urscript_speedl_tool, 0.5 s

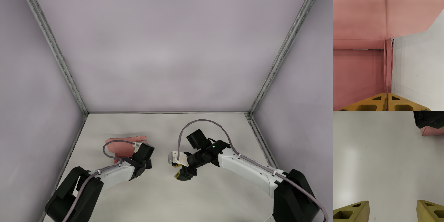R 49 714 332, -66 75 -4, -4 2 100, 40. L -124 806 435, -6 79 61, 99 -1 12, 0. Camera 861, 0 71 70, 100 -1 0

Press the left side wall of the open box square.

speedl(in_tool([0.000, 0.000, 0.000, 0.00, 0.00, 0.00]), a=5) # right
rq_move(144) # right
speedl(in_tool([0.001, 0.000, -0.001, 0.00, 0.00, 0.00]), a=5) # left
rq_move(255) # left
